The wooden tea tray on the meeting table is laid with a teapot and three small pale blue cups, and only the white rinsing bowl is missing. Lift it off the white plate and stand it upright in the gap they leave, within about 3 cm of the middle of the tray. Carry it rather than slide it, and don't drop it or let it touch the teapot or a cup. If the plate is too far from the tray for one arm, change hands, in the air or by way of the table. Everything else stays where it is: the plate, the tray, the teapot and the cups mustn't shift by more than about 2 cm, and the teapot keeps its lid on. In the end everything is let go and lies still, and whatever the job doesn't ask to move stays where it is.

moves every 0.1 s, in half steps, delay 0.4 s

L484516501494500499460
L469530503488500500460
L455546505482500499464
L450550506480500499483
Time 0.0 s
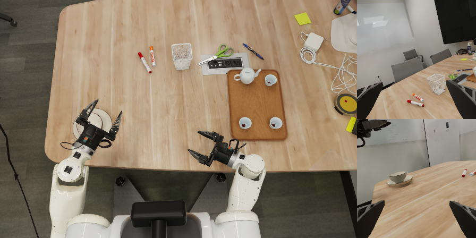C569 R516789336411508544545518587089e542771236 L438737354544499590587525458090e404759221

L444552507478498500493
L446550505478500500500
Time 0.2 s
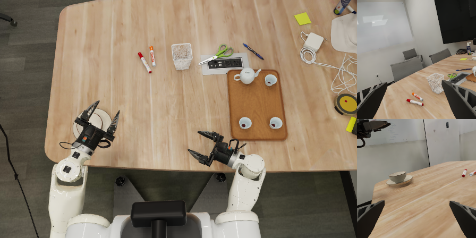C569 R516789336411508544545518587089e542771236 L435740355544503590587523457057e403759221

L446548505480500499500
L446548507480498499500
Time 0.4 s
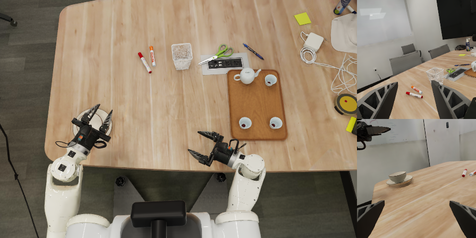C569 R516789336411508544545518587089e542771236 L430745355545509589587519455042e401757221

L446548507480498499500
L448548508480500499500
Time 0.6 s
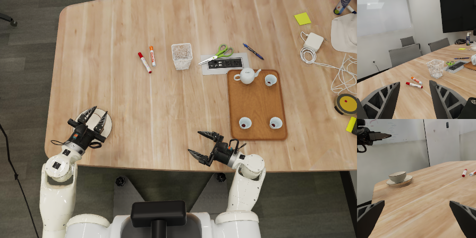C569 R516789336411508544545518587089e542771236 L425750356545516588587515453041e399756222

L446548507480500499500
L446548507480500499500
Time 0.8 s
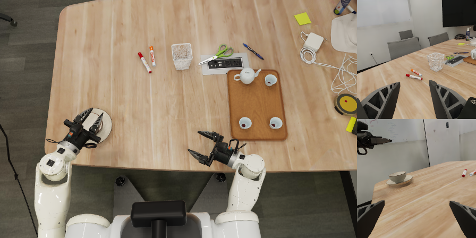C569 R516789336411508544545518587089e542771236 L418757356545524586587510452041e396754223

L448550506480500499500
L448550506480500499500
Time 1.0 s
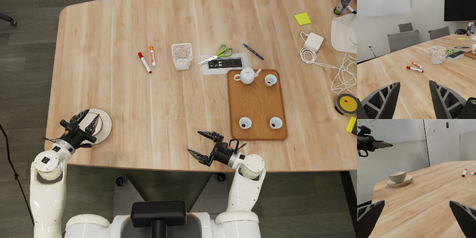C569 R516789336411508544545518587089e542771236 L413761357545530584587506451041e393753225

L448550506478500498500
L446548505478500500500
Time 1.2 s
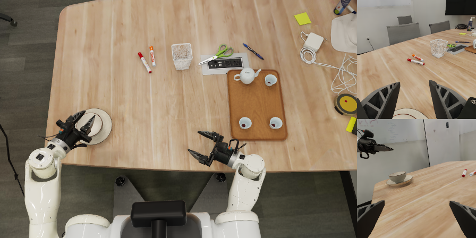C569 R516789336411508544545518587089e542771236 L409765357545534582587503451041e392751226

L448548506480500501500
L450548506480498499500
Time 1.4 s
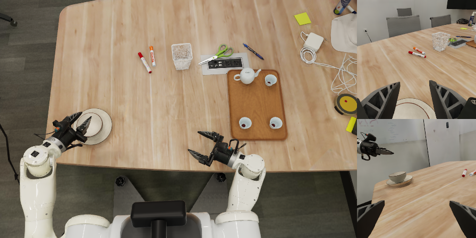C569 R516789336411508544545518587089e542771236 L404770358546540580587499451041e389750229

L469530503488498498500
L473524504490500498500
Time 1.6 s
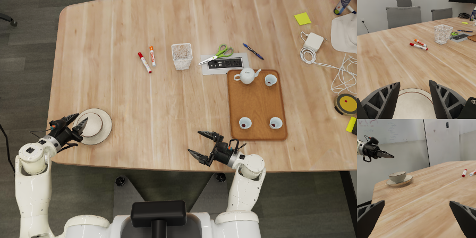C569 R516789336411508544545518587089e542771236 L399775358546546576587495451041e386747232

L473526504488502498500
L471524503488500500500
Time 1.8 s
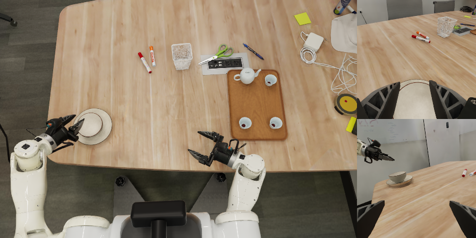C569 R516789336411508544545518587089e542771236 L394780359546551573587491452041e384746235

L477520502492498501500
L482518501494500501500
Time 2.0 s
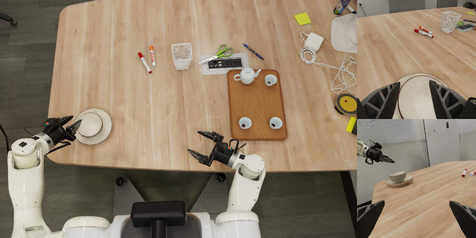C569 R516789336411508544545518587089e542771236 L392783359546553571587489452041e383744237

L486514502494500501500
L488510502494500499500
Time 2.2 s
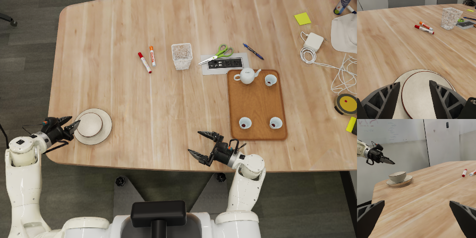C569 R516789336411508544545518587089e542771236 L389785359547556569587487452041e382743240

L489510502
L486512502496500501500
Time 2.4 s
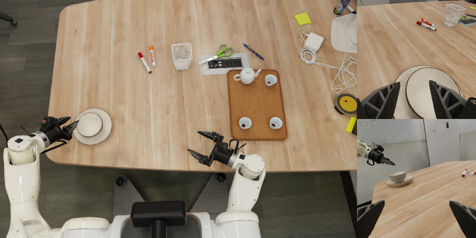C569 R516789336411508544545518587089e542771236 L387787359546557567587486453041e382743241

L488512500496500501500
L490508500
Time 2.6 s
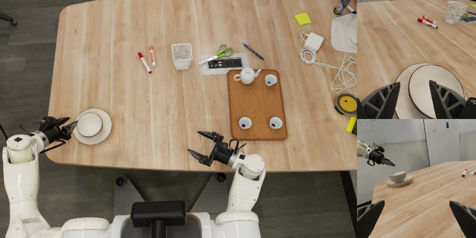C569 R516789336411508544545518587089e542771236 L386788359547559566587484453041e382742242

L494504501
hold
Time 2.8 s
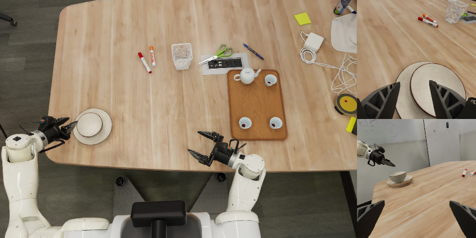C569 R516789336411508544545518587089e542771236 L385789360547560566587484453041e381742244

hold
hold
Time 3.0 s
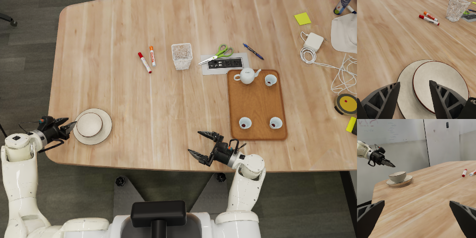C569 R516789336411508544545518587089e542771236 L384790360546560565587483453041e381742244

hold
L509520510
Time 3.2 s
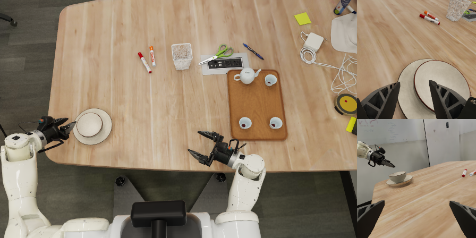C569 R516789336411508544545518587089e542771236 L383790360546560565587483453041e381742245

L515540521
L522548526
L522546528
L523542530
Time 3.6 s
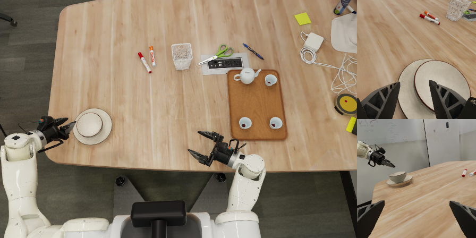C569 R516789336411508544545518587089e542771236 L384791361546560565587484453041e382742246

L525542533
L518526523498500498460
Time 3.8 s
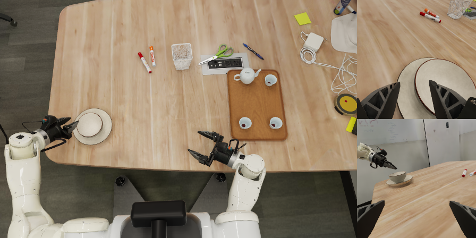C569 R516789336411508544545518587089e542771236 L386796363546561565587484453041e383744248

L512514512498500498460
L503504507500500500475
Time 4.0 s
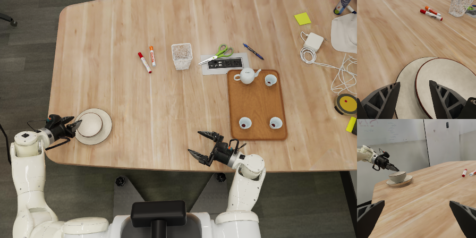C569 R516789336411508544545518587089e542771236 L388801366546561565587484453041e386746252

L502504502500500500492
L502504498498500500492
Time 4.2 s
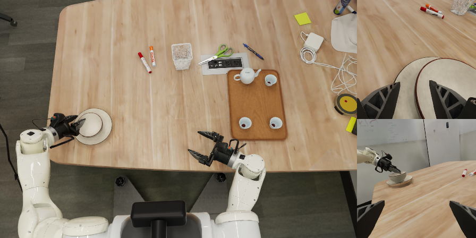C569 R516789336411508544545518587089e542771236 L390804369547560564587483453026e387747255

L502504498498498500492
L502496498
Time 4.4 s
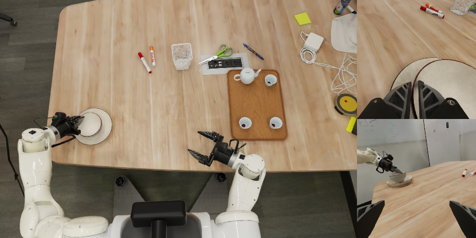C569 R516789336411508544545518587089e542771236 L390804369547560565587483453009e388747256

L502488498
L506466501
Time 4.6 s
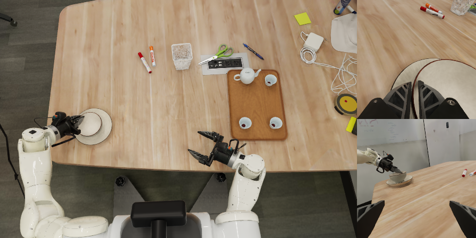C569 R516789336411508544545518587089e542771236 L390804369547561565587483453009e388748256

L508444503
L515440507
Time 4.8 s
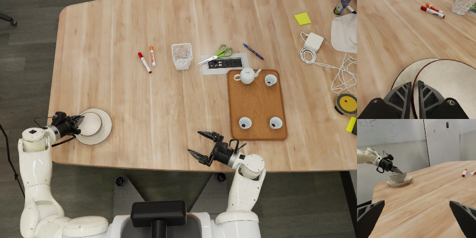C569 R516789336411508544545518587089e542771236 L390804369546561564587483454009e388748256

L521446506
L516468503
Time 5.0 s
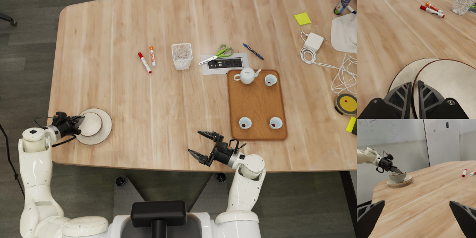C569 R516789336411508544545518587089e542771236 L391802369546561564587482454009e387747255

L506486503
hold
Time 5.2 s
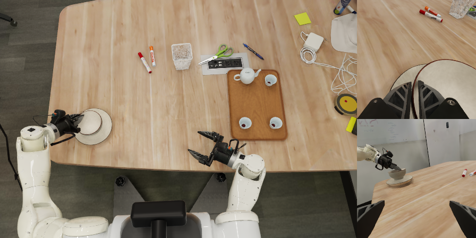C569 R516789336411508544545518587089e542771236 L392796369546561564587483454009e386746254

hold
R495498507498500498460 L508498503500502500492
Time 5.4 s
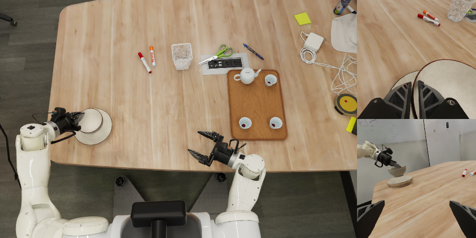C569 R516789336411508544545518587089e542771236 L394792370546561564587483454009e386746253

R489498514497502495460 L517496507
R479492531495502493464e526498504 L538494514502504500492
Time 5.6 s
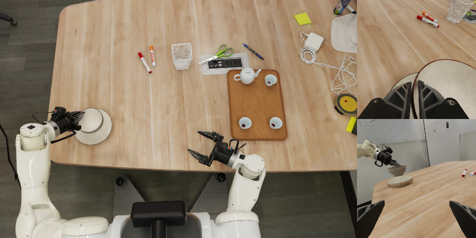C569 R516789336411508544545518587089e542771236 L394792370546561564587483454009e386746253

R468488543494504489483e535498510 L556492519502506500492
R462486546494502487494 L567490523502508500492
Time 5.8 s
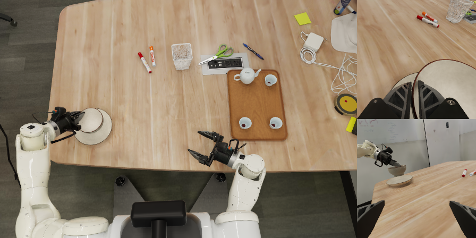C569 R515790336411509545545519587076e542771236 L395792370546561564587483453009e386746253

R459484550494502487500 L567490525502508500492
R461484554492504487500 L569490524500508500492
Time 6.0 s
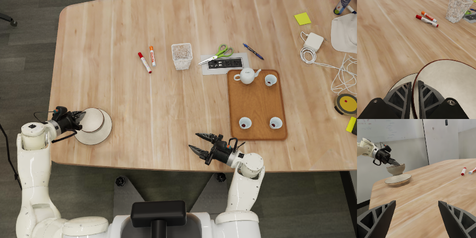C569 R514789339412512546548519586046e544771237 L397792371547561564586483453009e386747254

R459482552492504487500e507500542 L567490523500508502492
R461482552494502487500e507498546 L569488526502508500492
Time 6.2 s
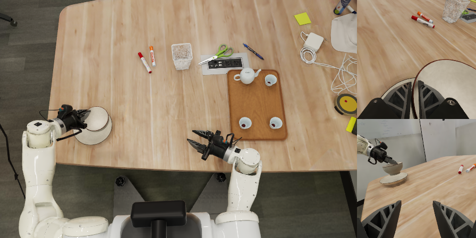C569 R510788344413518547550520585041e546771239 L404792373548561563585484450009e388748256

R461484552494502487500 L569490524502508500492
R461484554492504487500 L569490524502508500492
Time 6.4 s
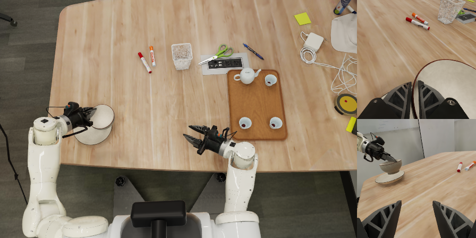C569 R507788349415524547552520583041e546771242 L410792375550562561584484448009e390749258

R459484554492504487500 L569488526502508500492
R461484554494504487500 L567490525502508500492
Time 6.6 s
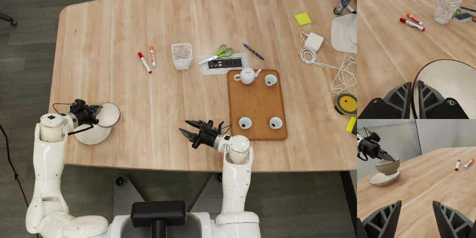C569 R503786355417530548554520582041e546771247 L417791378551562560583484446009e392750261

R461484552492504487500 L567490523502508500492
R461484552492504487500 L565492523500506502492
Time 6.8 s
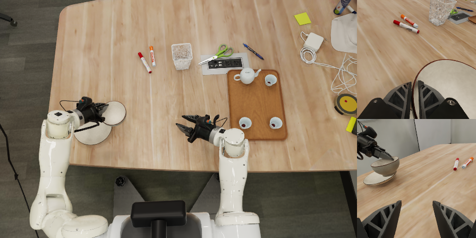C569 R499785360420535548557520580041e545771252 L424791380552562559581485444009e394751263

R461482554494502487500 L567490523500508502492
R461484554492502489500 L567490523502508500492
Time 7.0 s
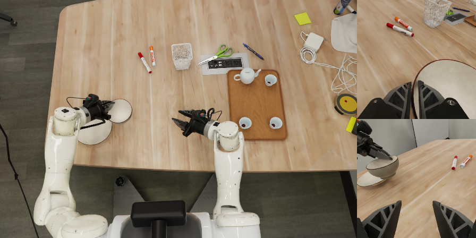C569 R495784366423541548559519578041e544770258 L430790382554562557580485441009e396751266

R463486553492504489500 L563492523500506500492
R476490533497502491500 L540496515
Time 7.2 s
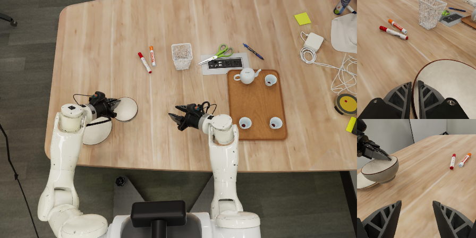C569 R492783371426546548562519576041e542769264 L437789384554562556578486440009e399752270

R480490525497502493500 L534492514502504500492
R483496528495504493500 L534494514502504500492
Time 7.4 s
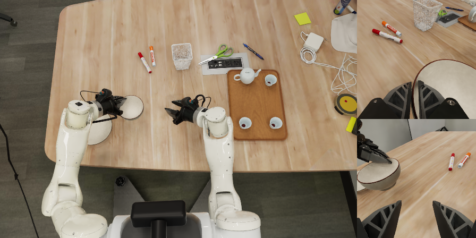C569 R488782376428551547563519575041e540767271 L444789387556562555577487437009e401752273

R479490527497502493500 L538492512
R485494520497500495500e476484524 L529494511500504500492
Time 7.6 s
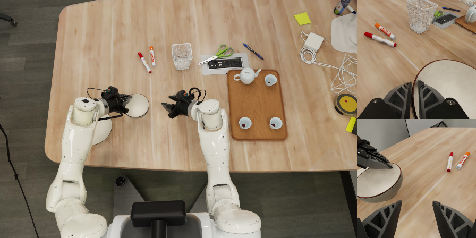C569 R485780380430554547564518574041e539765275 L449788388557563553576486436009e404752275

R489494514499500496500e475490516 L523496508e504490515
R494494511 L519494507
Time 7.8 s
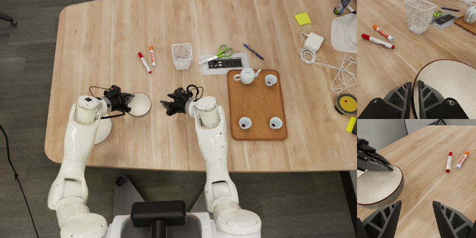C569 R483780383432557547566518573041e537763278 L452788389557563553575487435009e405752277

R497496508 L515496507
R497500506 L513496506502502500492
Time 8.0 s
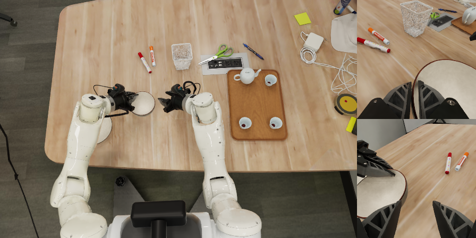C569 R482780385434559546567517573041e535762281 L454788390558563552574487434009e407752279

R497498506498502500500 L513496504
R499498506 L511496506
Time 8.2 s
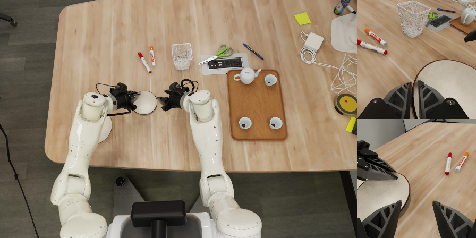C569 R481779386435559547567517573041e534761282 L457788391558563552574487434009e407751280

R499498506 L513494506
R499500504500500498500e481496503 L513494506
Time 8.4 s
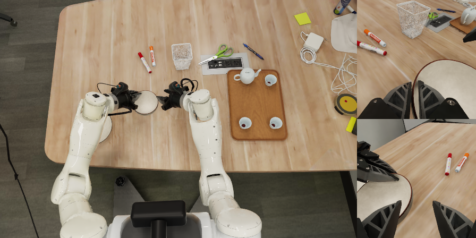C569 R481779386434560546567517573041e533761282 L458788391558563552573487433009e407751280

R499498504e481496503 L508496503
R498496502 L504496501
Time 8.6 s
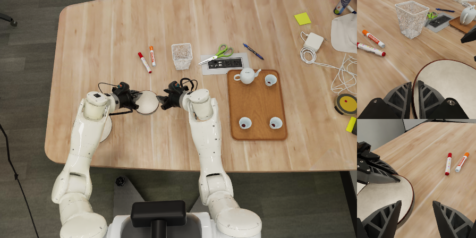C569 R480779387435560546567517572041e533760283 L459788392558563551573487433009e408751281

hold
hold
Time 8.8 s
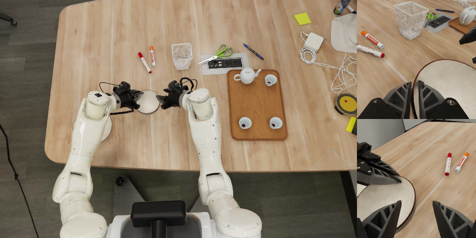C569 R481779387436561546567517572041e532760283 L460788392558563552573487433009e408751281

hold
hold
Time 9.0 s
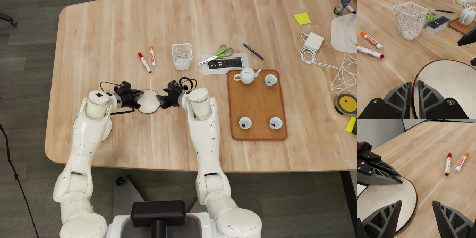C569 R480779387435560547567517572041e530760283 L460788392558563552573487433009e409751282

R484514510500500502500
R473526516499500506500
R474526512497500506500
R482520511
R484514512
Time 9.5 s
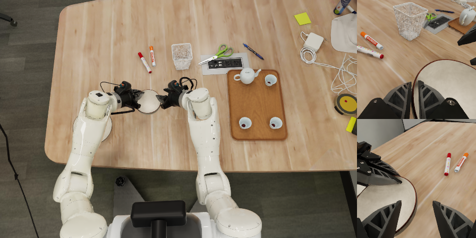C569 R480780388435560547567517572041e529760283 L460787392558563552573487433009e409751282

R486514510
R489512508
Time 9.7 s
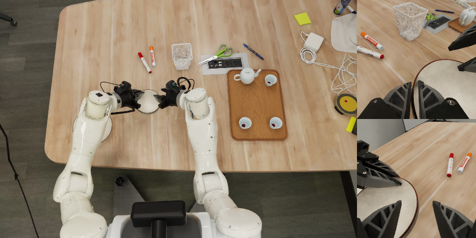C569 R477783389434559546567519572041e528759284 L460787392558563552573487433009e409751282

R491508507
R491506507
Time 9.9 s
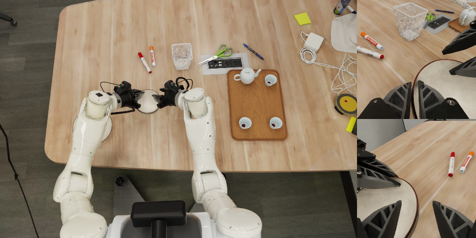C569 R475785390434559546567519572041e526758285 L460787392558563552573487433009e409751282

R493506507
R495504503
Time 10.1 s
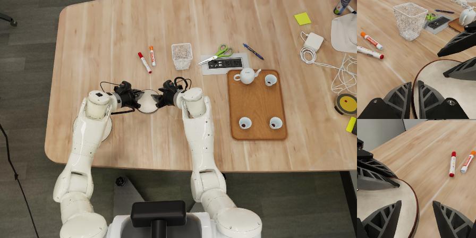C569 R474786391434559546567519572041e526758285 L460787392558563552573487433009e409751282

R495504503500500502460
R493504507500500502460
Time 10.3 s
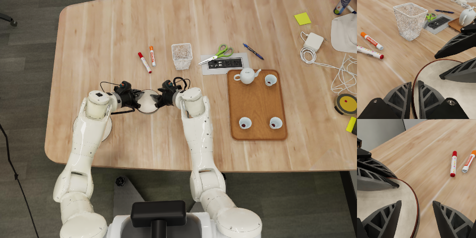C569 R473787392434559546567519572041e525757286 L460787392558563552573487433009e409751282

R495504505500500500474
R500500502500500500488
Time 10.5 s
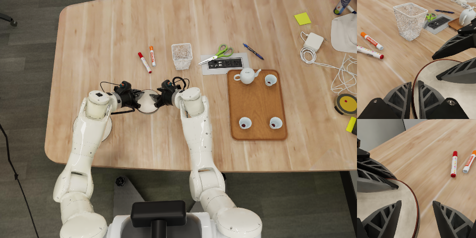C569 R472787392434559546567519572041e525757286 L460787392558563552573487433009e409751282

R500500500500500500490
R500500502500500500490
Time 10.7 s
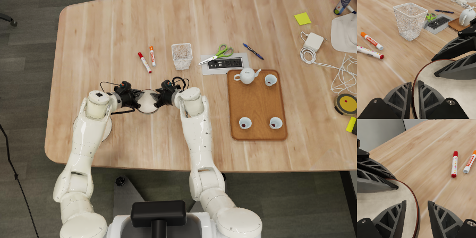C569 R472788393433559546567520572012e525756286 L460787392558563552573487433009e409751282

R500500502500500500490
R500498500 L500500500498502500532
